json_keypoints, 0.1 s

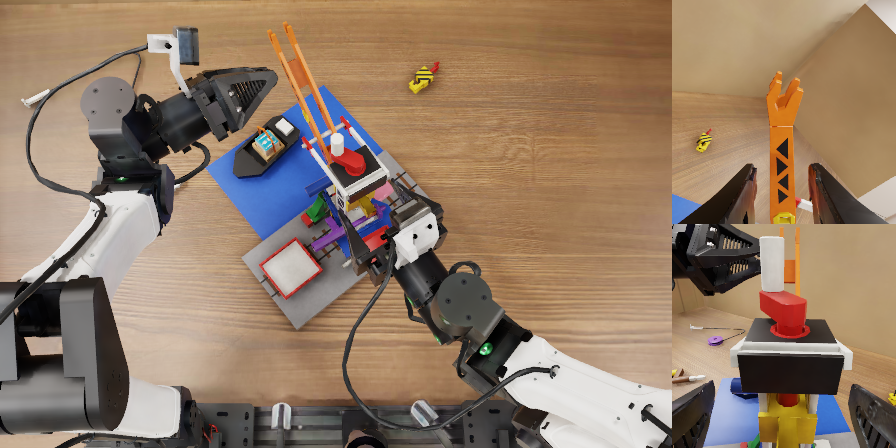R 273 -17 222, 85 52 -4, 52 -85 1, 76. L 420 116 282, 51 -86 1, -61 -36 71, 27. Camera 29 21 890, 31 1 -95, -1 -100 -1
{"right": {"points": [170.4, -79.2, 226.5, 247.8, 24.2, 221.7, 297.7, -57.6, 222.5]}, "left": {"points": [358.4, 219.1, 281.2, 405.4, 107.5, 298.7, 434.3, 124.5, 265.3]}}

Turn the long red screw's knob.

{"right": {"points": [181.1, -75.3, 237.0, 259.8, 27.4, 236.1, 309.1, -56.1, 235.6]}, "left": {"points": [358.5, 219.1, 281.2, 405.6, 107.6, 298.5, 434.2, 124.4, 265.4]}}
